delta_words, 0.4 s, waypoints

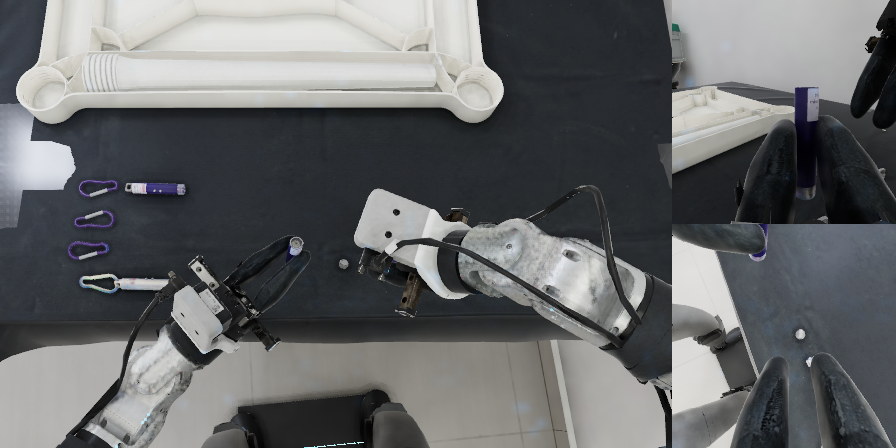R 60 595 126, -54 82 18, 32 1 95, 12. L -29 587 129, 74 -18 65, 66 0 -75, 12. Camera 719, 3 96 26, 100 -3 0

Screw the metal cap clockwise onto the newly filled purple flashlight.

R left 3 down 26 away 2 cw 1 open 1 L left 22 up 2 away 1 tipnear 2 tipleft 2 close 12
